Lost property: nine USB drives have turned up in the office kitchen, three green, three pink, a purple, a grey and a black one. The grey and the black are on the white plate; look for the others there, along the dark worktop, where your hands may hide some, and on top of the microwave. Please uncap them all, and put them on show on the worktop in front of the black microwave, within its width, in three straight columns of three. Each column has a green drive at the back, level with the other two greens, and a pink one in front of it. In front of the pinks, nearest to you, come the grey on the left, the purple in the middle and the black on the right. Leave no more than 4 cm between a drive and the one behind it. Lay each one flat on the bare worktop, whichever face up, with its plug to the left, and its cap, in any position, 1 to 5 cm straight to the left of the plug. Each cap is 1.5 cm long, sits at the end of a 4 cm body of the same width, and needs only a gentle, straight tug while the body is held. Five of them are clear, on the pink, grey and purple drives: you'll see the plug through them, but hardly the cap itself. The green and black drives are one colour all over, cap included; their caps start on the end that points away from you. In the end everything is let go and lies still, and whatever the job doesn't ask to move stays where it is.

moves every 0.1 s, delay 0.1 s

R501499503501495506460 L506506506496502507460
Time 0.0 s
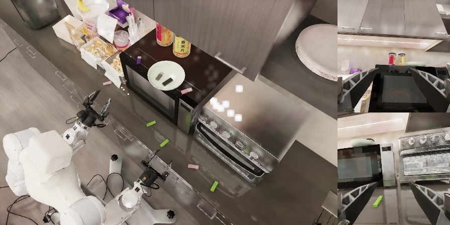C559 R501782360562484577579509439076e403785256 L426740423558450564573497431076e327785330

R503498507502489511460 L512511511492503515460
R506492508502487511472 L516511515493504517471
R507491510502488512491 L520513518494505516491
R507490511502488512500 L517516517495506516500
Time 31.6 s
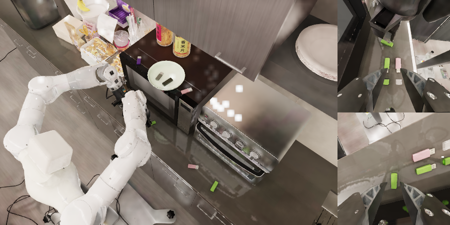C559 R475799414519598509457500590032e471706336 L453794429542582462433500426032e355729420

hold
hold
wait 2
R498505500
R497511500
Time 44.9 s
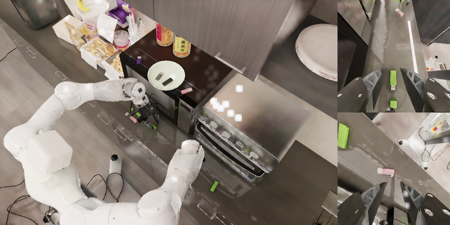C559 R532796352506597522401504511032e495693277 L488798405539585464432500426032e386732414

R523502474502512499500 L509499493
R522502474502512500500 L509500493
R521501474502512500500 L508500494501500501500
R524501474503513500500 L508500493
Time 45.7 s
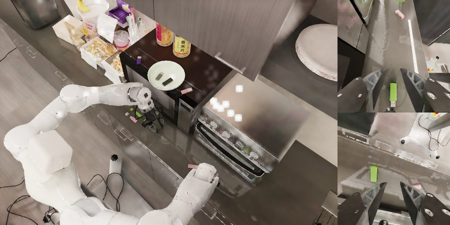C559 R549799331514596524409502542032e495696263 L494799400537586465432500427032e392733411

R514499486502507500500 L506499496
R515501484502507500500 L506499494500500500500
R509500491502504500500 L503499497
R507499493502504500500 L503499498
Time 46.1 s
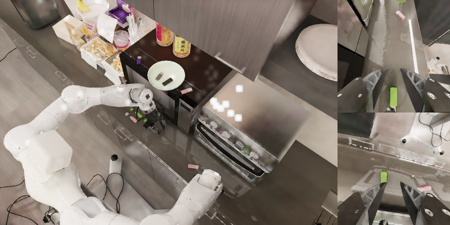C559 R553799325516596524413502549032e494697261 L496799398538586466433500426032e393734410

R508499493501504500500e499498500 L503499498
R508499492501504500500e499497501 L503499497
R507498494501503500500 L502499498
R506499495501503500500 L502499498500500501500
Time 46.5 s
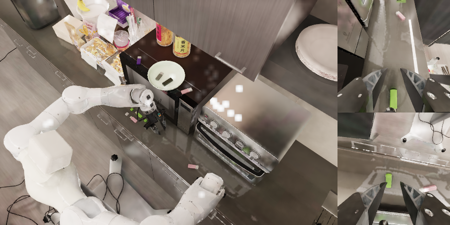C559 R556799322517595525416501554032e494697260 L497799397537586466433500426032e394734409

R505499495501503500500 L503499498
R505500494501503500500 L502499498
R506499495501503500500 L501499499
R504499497
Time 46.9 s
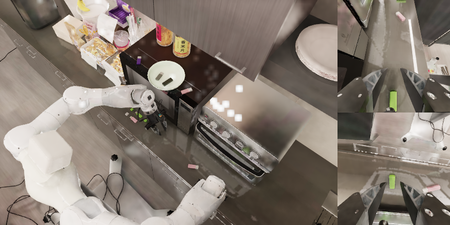C559 R557799320518595525418501557032e494697259 L497799397537586466433499426032e395733409

R502499499
hold
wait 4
R501505502
R502510503
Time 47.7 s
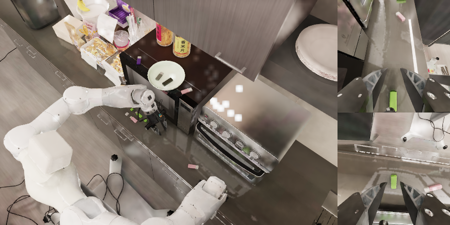C559 R558800320518595525418500557032e494698259 L497799397537587466433500426032e395733409

R501513504
R501511504
R501508503
R501506503
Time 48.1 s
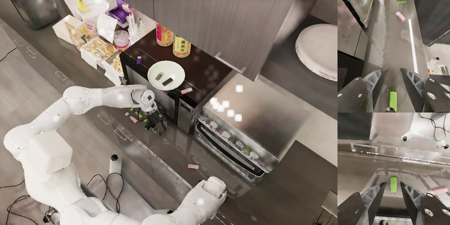C559 R559804321518595525418500557032e495700262 L497799397537587466433500426032e395733409

R501506503
R501507503
R501506503
R500505503
